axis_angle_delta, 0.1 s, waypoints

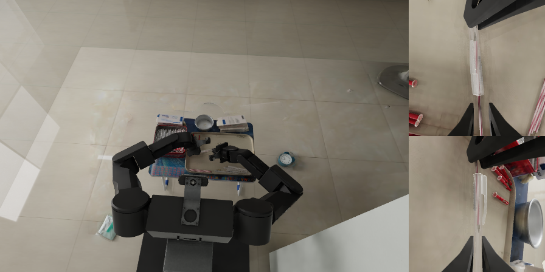R 465 -69 49, 45 64 -62, 68 20 70, 8. L 442 20 54, 9 -33 -94, -97 -24 0, 15. Camera -180 -43 1248, 52 2 -85, 7 -100 1

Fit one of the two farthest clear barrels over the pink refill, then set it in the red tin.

right position: 0.3 -1.3 0.0; rotation: -0.65 0.56 -0.51 0.5; gripper: 0.1
left position: 0.2 0.4 1.0; rotation: -0.97 -0.21 0.15 0.3; gripper: 1.6
